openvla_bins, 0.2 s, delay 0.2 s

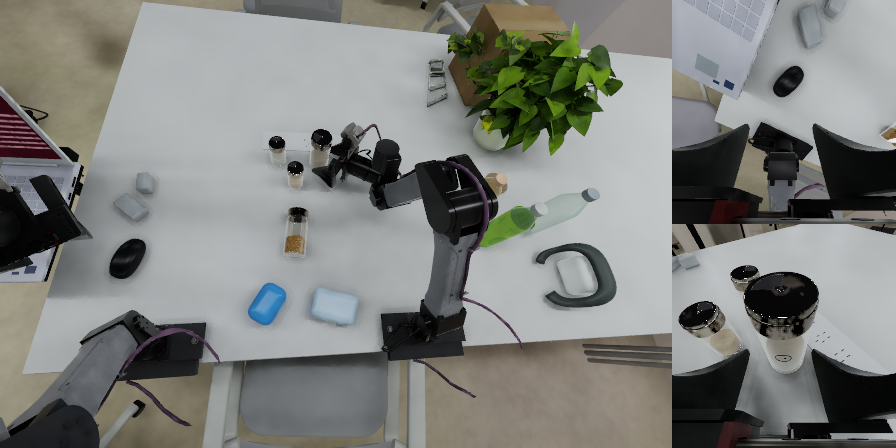R -37 -186 789, -88 -44 19, 48 -77 43, 87. L -469 34 454, -34 -1 94, 84 -46 30, 86. Camera 707, 14 -36 -92

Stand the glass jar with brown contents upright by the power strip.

137 147 113 84 129 132 254 128 128 128 128 128 128 255
